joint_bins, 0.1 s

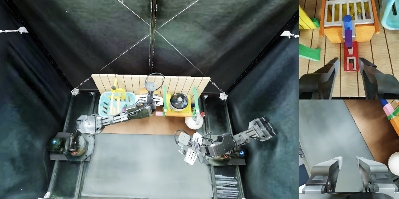R joints 23 -27 16 158 -80 -131, -43 -177 302, 21 45 -87, 90 -43 0, 29. L joints 12 26 -40 48 88 -68, 264 2 315, 78 -3 -63, 6 100 4, 33. Camera -216 12 1228, 44 -1 -90, 2 -100 2

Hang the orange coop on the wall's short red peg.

128 128 128 128 128 128 121 128 130 127 128 129 127 135
